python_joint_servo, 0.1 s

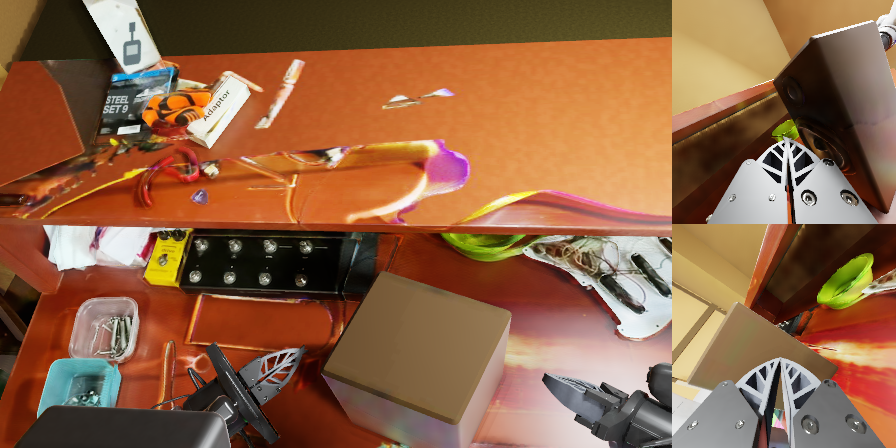R joints 3 28 -44 -105 88 14 61, 245 -301 163, 52 82 -23, 40 -47 -78, 0. L joints 136 -76 -85 -125 18 -28 -28, 274 16 157, 65 -76 0, -67 -58 -46, 0. Camera 8 -204 964, 49 20 -85, 10 -98 -17
right.servo_j([0.048, 0.492, -0.769, -1.825, 1.539, 0.236, 1.062])
right.gripper.move(0.000)
left.servo_j([2.366, -1.325, -1.480, -2.175, 0.318, -0.493, -0.497])
left.gripper.move(0.000)

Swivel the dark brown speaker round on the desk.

right.servo_j([0.058, 0.479, -0.789, -1.828, 1.554, 0.231, 1.058])
left.servo_j([2.359, -1.321, -1.468, -2.151, 0.300, -0.527, -0.500])
